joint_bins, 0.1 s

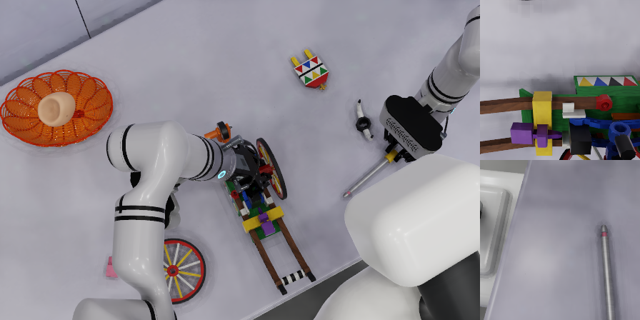R joints 31 74 -147 -91 -104 -50 -238, 241 -223 15, -2 22 -97, 99 15 1, 13. L joints -44 -113 101 71 122 85 64, 313 -2 84, -7 -49 -87, 99 -15 0, 18. Camera 14 224 1205, 28 -17 -94, -53 -85 0

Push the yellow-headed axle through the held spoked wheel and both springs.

129 126 129 125 129 127 129 0 128 128 128 128 128 128 128 0
